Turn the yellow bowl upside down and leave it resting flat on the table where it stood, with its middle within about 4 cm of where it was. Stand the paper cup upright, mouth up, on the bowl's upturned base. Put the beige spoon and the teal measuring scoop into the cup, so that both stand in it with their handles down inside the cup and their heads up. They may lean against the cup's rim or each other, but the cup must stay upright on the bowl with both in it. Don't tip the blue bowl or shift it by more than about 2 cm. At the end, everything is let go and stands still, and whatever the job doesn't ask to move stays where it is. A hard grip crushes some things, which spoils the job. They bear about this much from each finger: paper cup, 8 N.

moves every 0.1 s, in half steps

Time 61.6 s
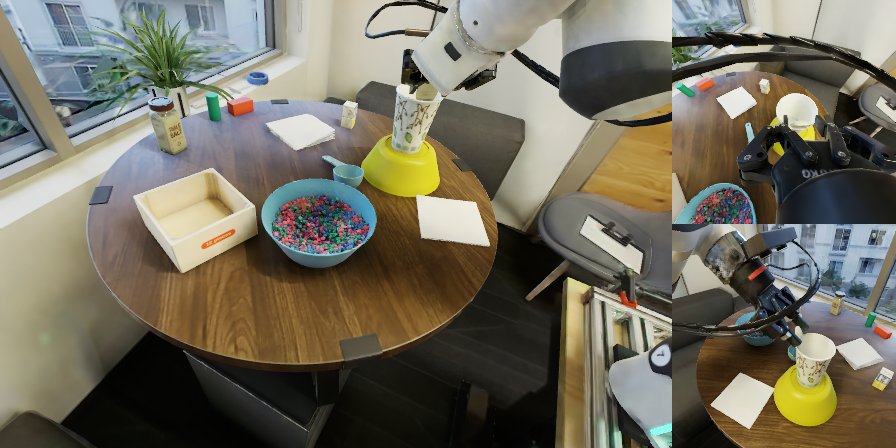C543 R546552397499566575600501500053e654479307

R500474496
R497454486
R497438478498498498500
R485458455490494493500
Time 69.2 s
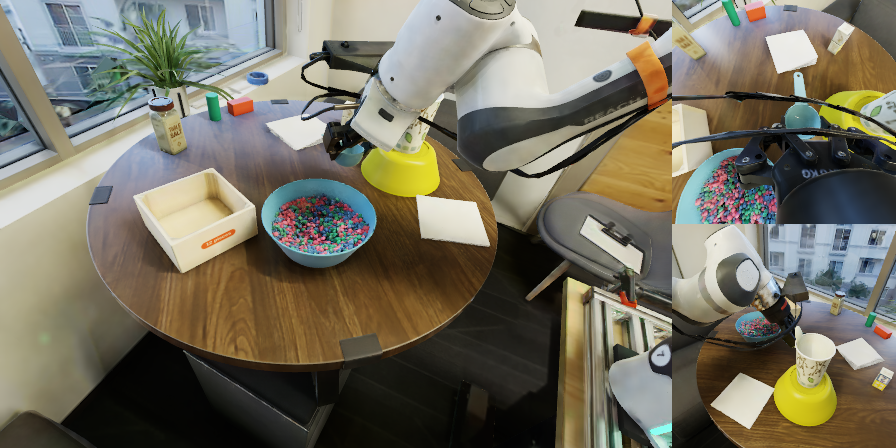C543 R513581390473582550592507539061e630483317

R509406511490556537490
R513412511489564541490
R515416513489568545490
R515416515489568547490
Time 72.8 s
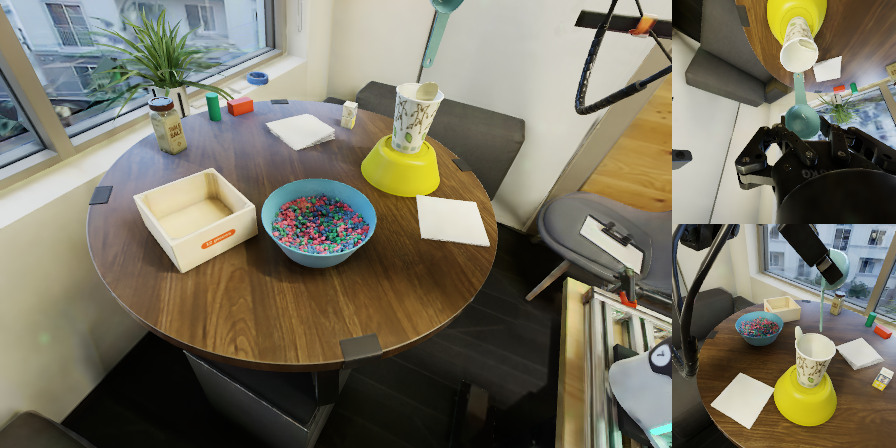C543 R544519406482569571404503473061e660479302

R504506496496506502490
R504504498496504500490
R502502498
hold
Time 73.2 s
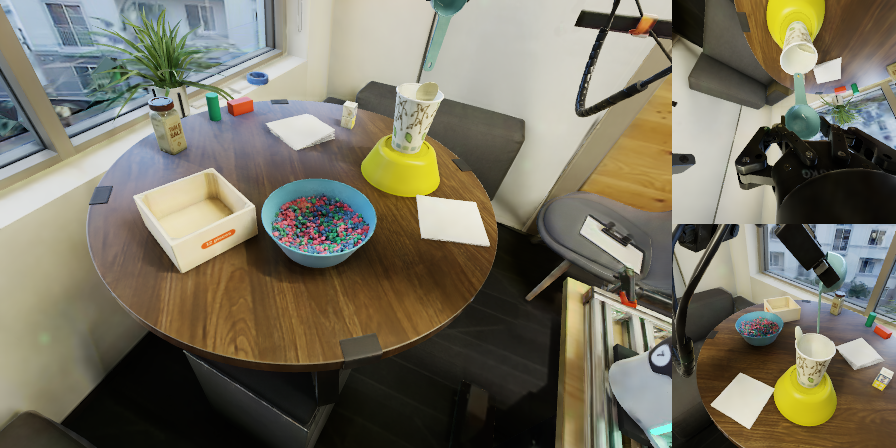C543 R545520405483570570403502475061e660479301

hold
hold
hold
hold
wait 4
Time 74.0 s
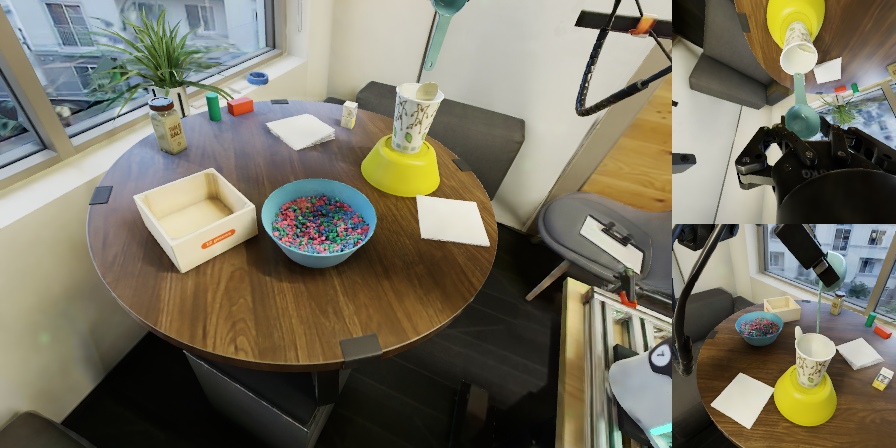C543 R545520405483570570403502475061e660479301

hold
hold
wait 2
R500504502498492500490
R500506504496486498490
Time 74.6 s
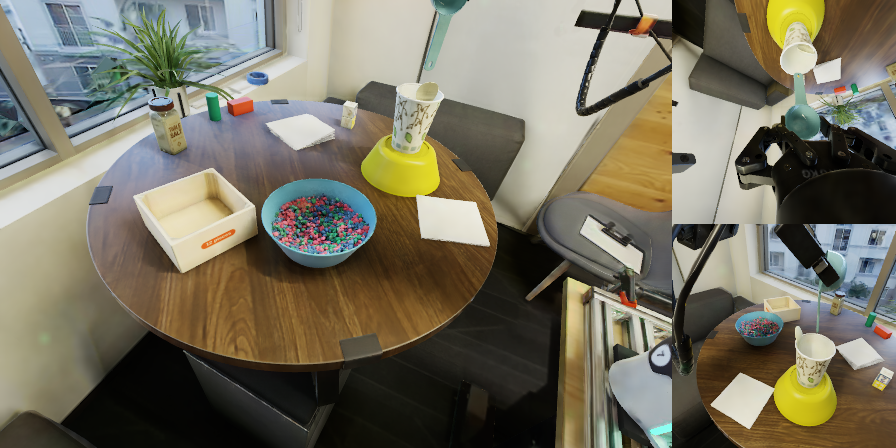C543 R545520405483570569403502474061e661479302

R502508506490472499490
R504508508486460499490
R504524508488460501490
R506542504490462501490
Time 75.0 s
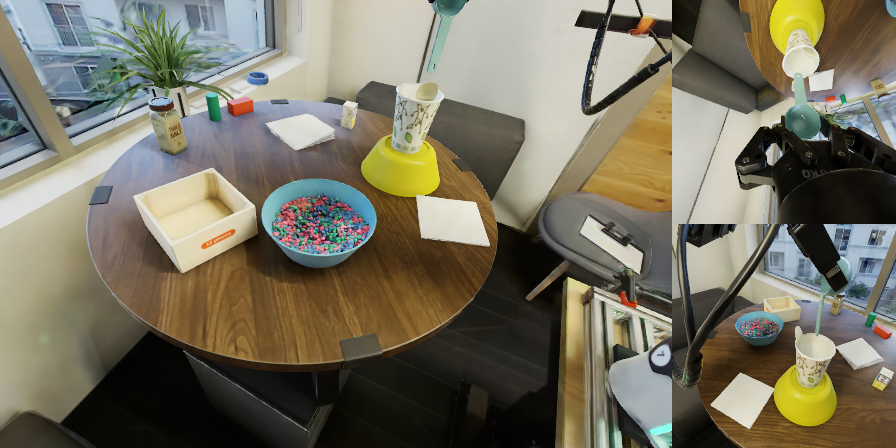C543 R546521407475576561408502460061e662479303

R504578496494474502490
R501606488498482504490
R499624484500488504490
R499632486500492504490
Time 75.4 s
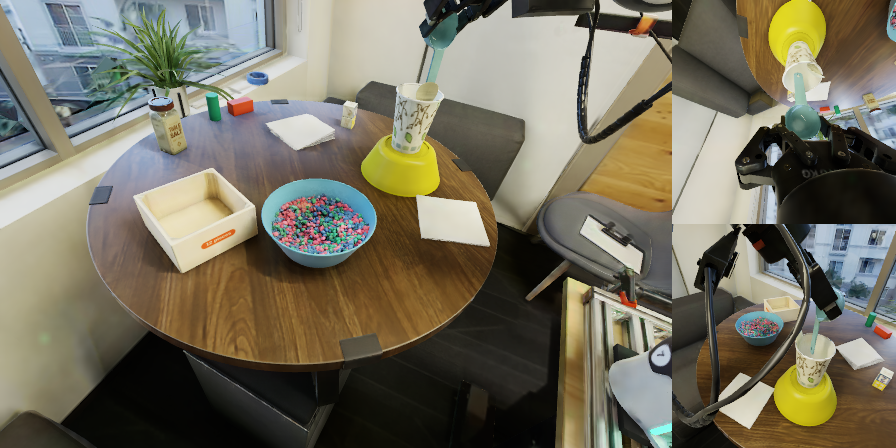C543 R546535407471578556412502452061e662479304

R502622494502496504490
R502610500504498506490
R502582500504498506490
R500560498504498506490
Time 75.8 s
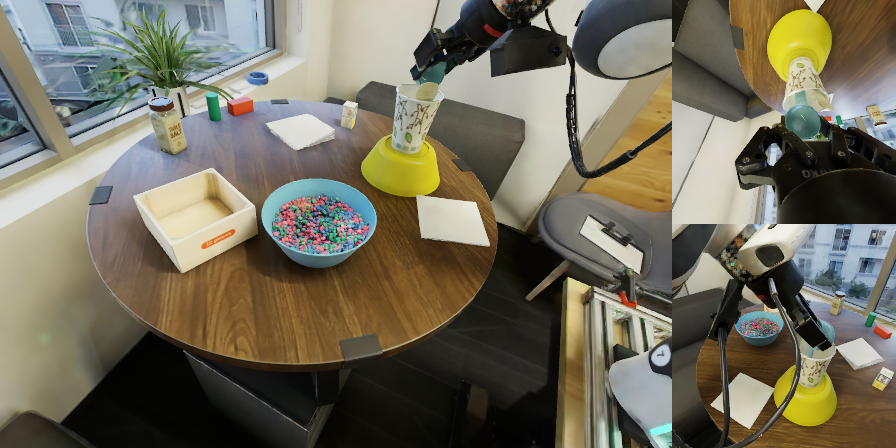C543 R546550407471578556413502452061e660479306

R500534496504498506490
R498516496504498506490
R498508494504498506490
R498506494504498506490
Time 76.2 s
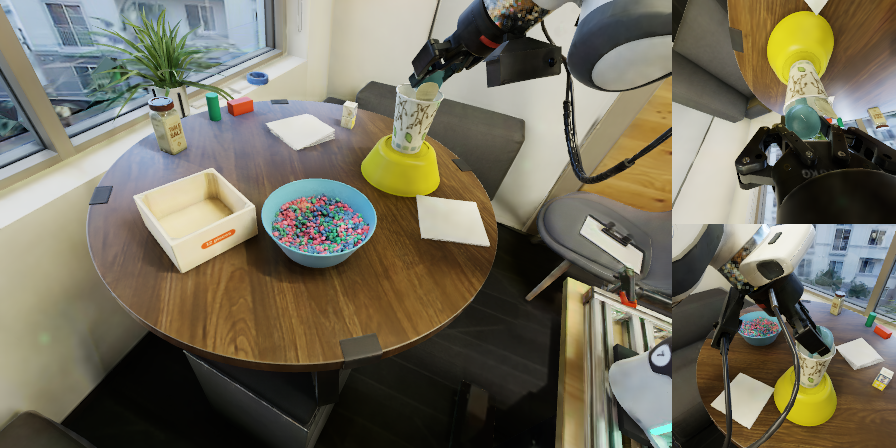C543 R546553407471578556413502452061e659479306

R498506494502498506490
R498506494502498506490
R500506494
R502506496
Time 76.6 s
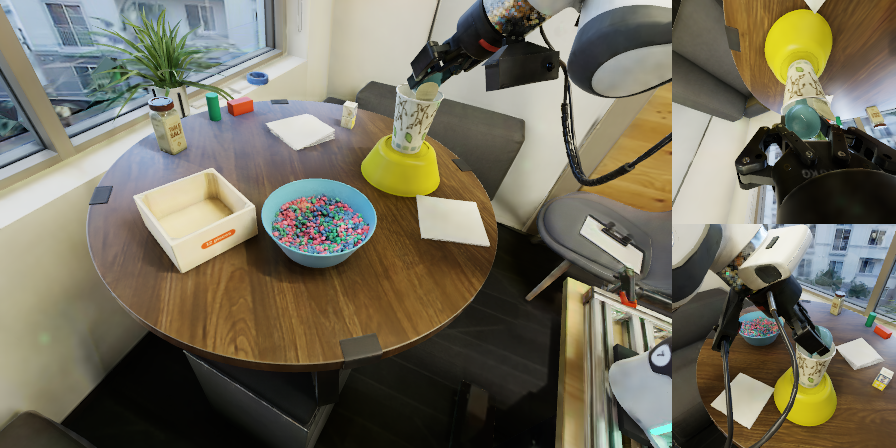C543 R545553406469577556413501451061e659479306

R504502498
R504498498
R504496500
R504496500
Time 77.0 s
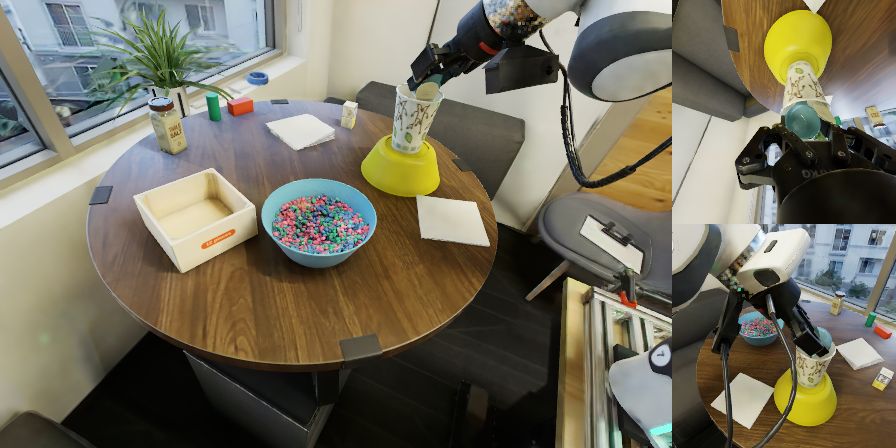C543 R546554406469576556413500451061e659479306

R504496500
hold
hold
hold
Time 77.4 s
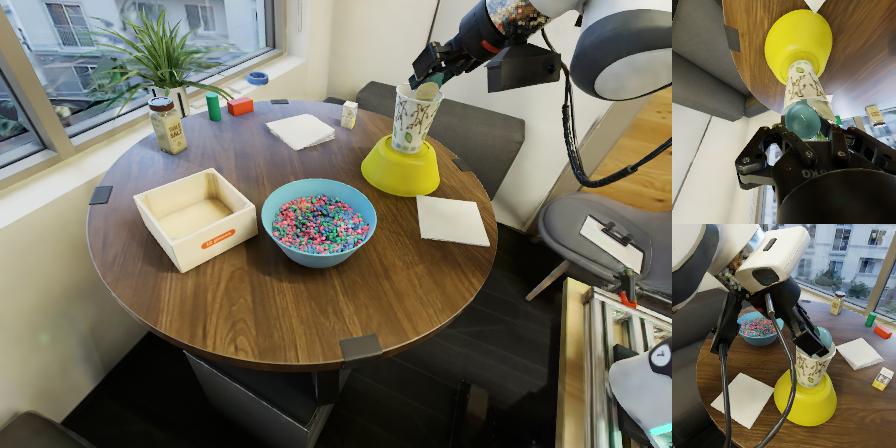C543 R546553406468576556413500451061e660479306

hold
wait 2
R498500498500500500521
R498500498500500500521
R498500498500500500521
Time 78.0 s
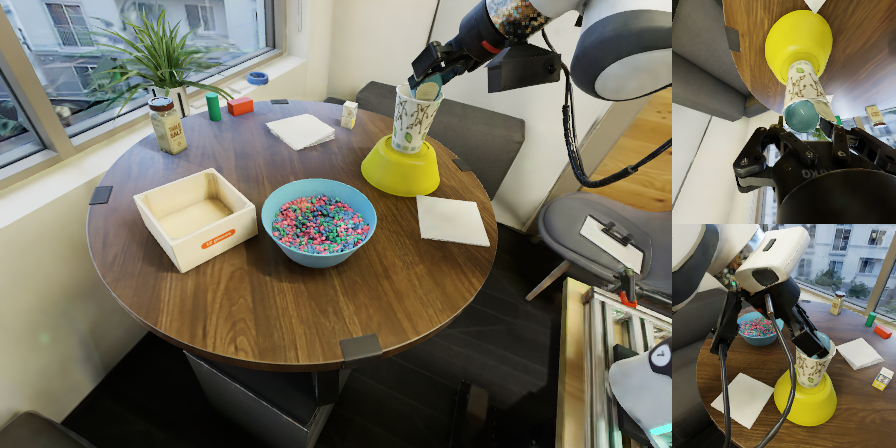C543 R546553406468576556413500451073e660479306

R498500498500500500514
hold
hold
hold
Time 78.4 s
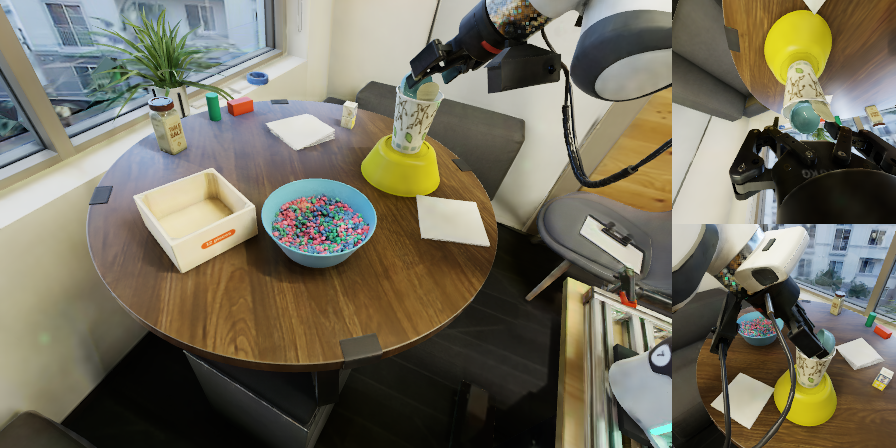C543 R546553406468576556413500451082e660479306

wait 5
R502490500
R502480498
R506458494
R507438490
R520422469
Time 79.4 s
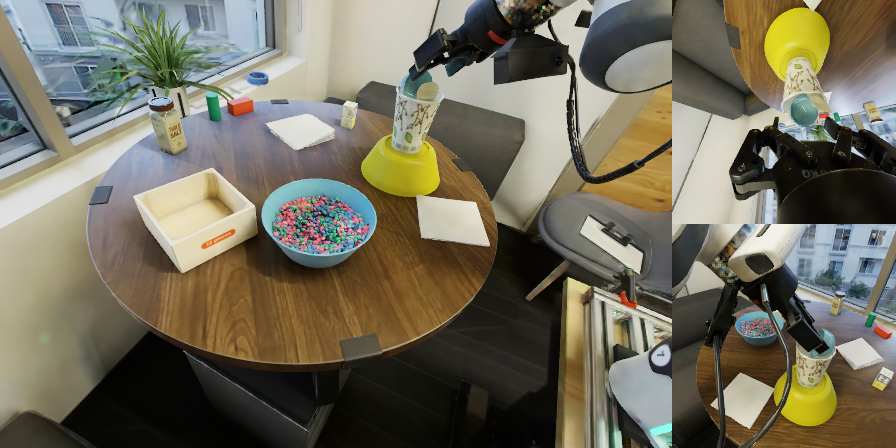C543 R546548405468575557413500451082e663479304

R529412450
R538422431
R545434419
R541458423498498494500
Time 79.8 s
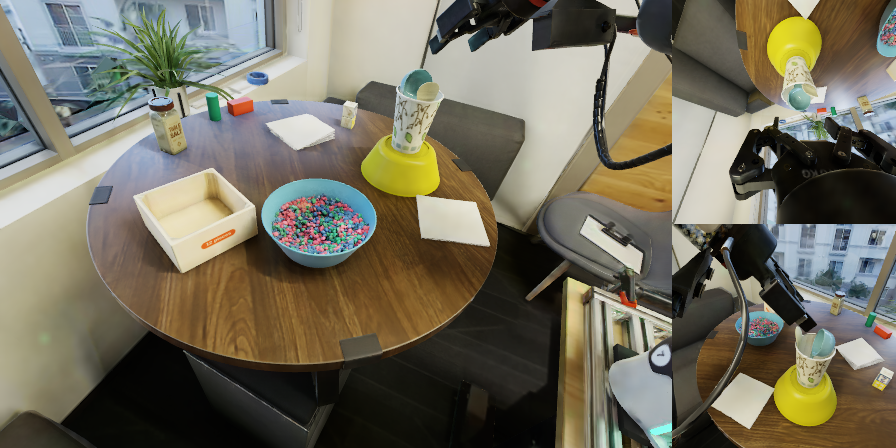C543 R551536397468575558412500452082e672481299

R540480431496498494500
R527496452496498494500
R516506471496498496500
R509510483496498496500
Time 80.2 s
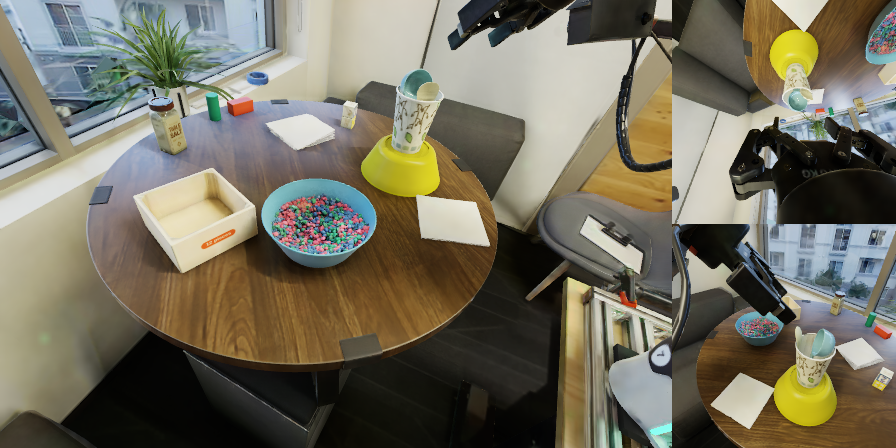C543 R554533391468574559412500452082e678483295

R503510490494498496500
R501508490496498496500
R501506492496498496500
R502504494
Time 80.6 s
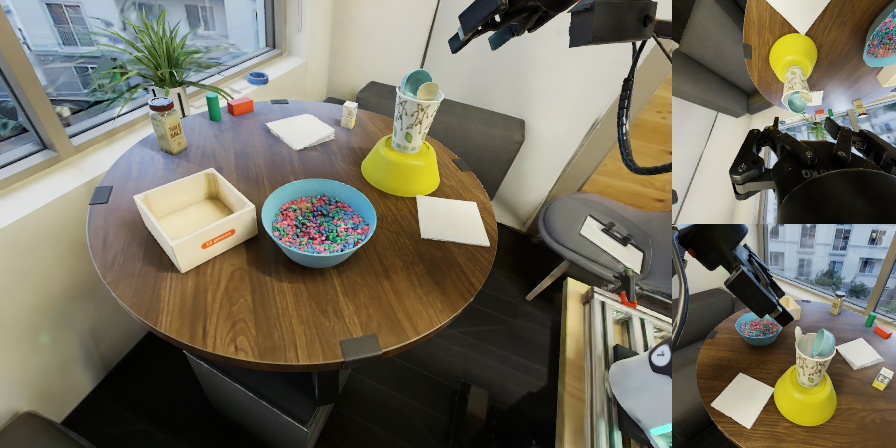C543 R555534390468576557412500452082e678483295

R502502496
hold
R502498504
R502498504
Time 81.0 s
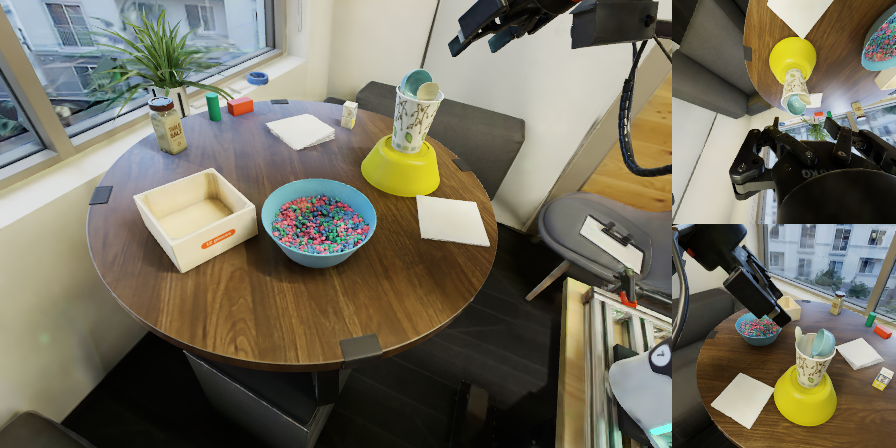C543 R555535390469576557413501451082e678483294

R502496504
R500498502
hold
hold
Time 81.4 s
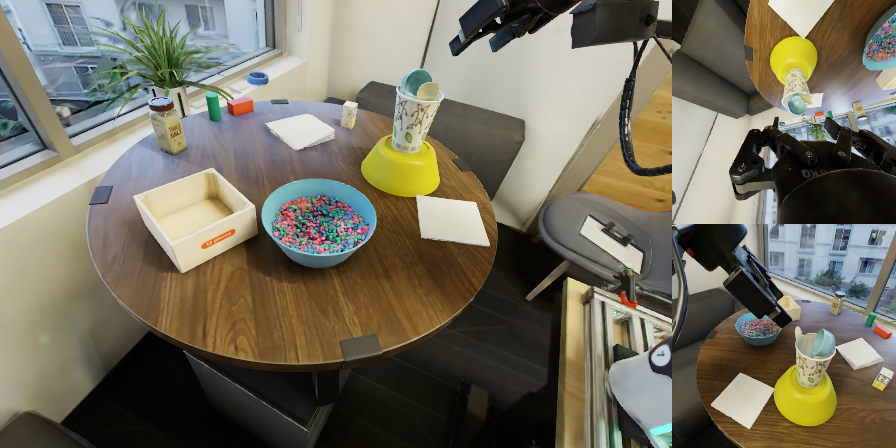C543 R555534390469576557413501451082e678483294

hold
hold
hold
hold
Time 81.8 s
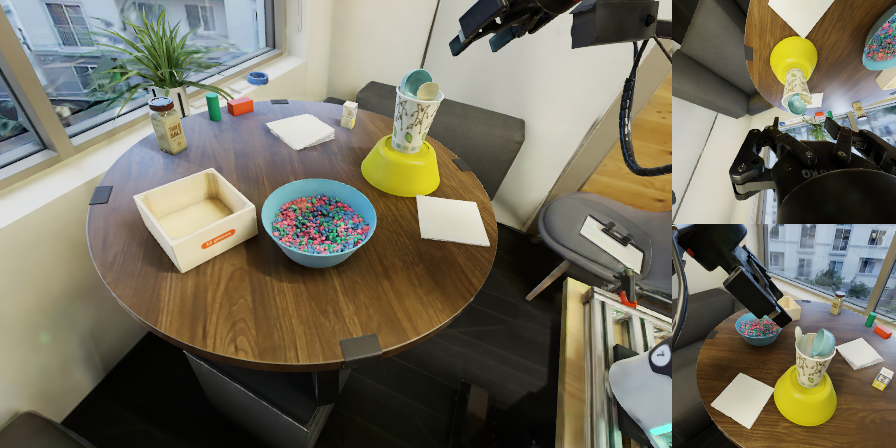C543 R555534390469576557413501451082e678483294

hold
hold
hold
hold
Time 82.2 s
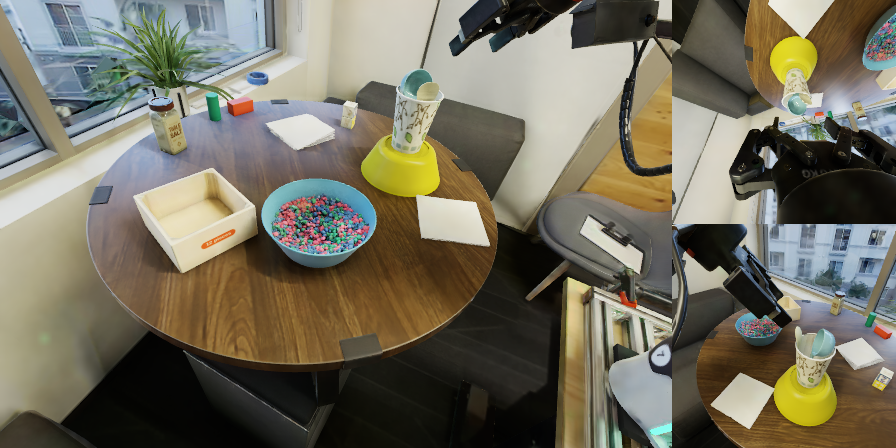C543 R555534390469576557413501451082e678483294

hold
hold
hold
hold
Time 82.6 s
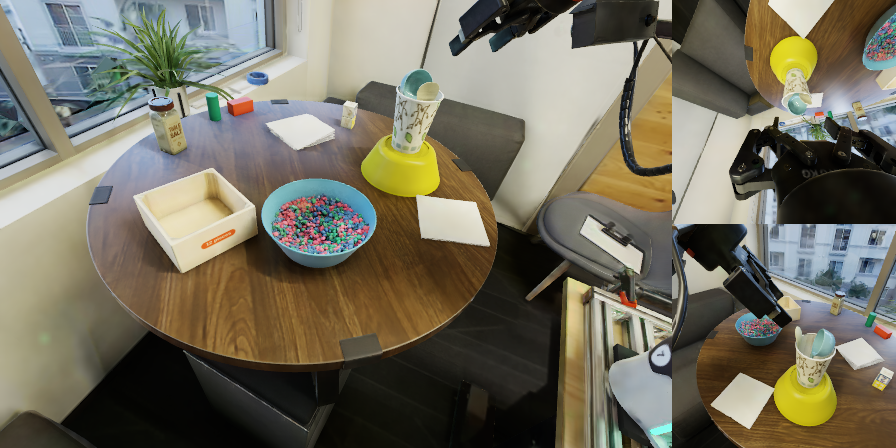C543 R555534390469576557413501451082e678483294

done
